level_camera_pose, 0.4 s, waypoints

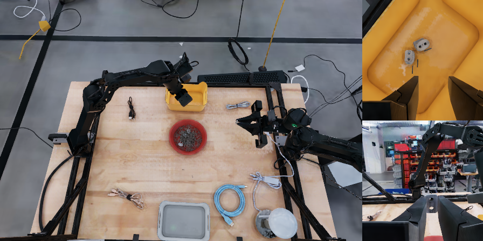R 216 777 357, -99 -14 4, 4 0 100, 8. L -3 914 564, 30 94 17, 56 -3 -83, 23. Camera 1015, 0 91 43, 100 0 0
R554694339401486504504500600008 L499728391530594517556497417023

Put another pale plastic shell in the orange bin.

R554695340401487504504500600000 L504728371521598505591482463023
